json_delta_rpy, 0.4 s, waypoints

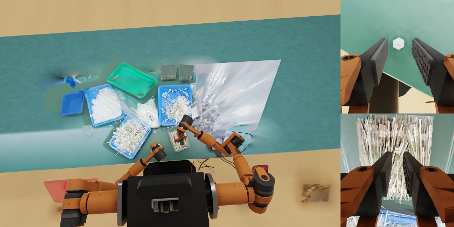R 323 -90 61, 0 0 -100, -25 97 0, 15. L 251 72 29, 0 1 -100, 55 -83 -1, 32. Camera 76 -26 1447, 31 -1 -95, -6 -100 -1

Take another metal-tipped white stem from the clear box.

{"right": {"position": {"x": 3.9, "y": 0.3, "z": -9.4}, "rotation": {"roll": -0.1, "pitch": -0.5, "yaw": 0.2}, "grip": 0.23}, "left": {"position": {"x": 1.2, "y": -0.4, "z": -14.5}, "rotation": {"roll": 0.2, "pitch": 0.1, "yaw": -0.1}, "grip": 0.45}}
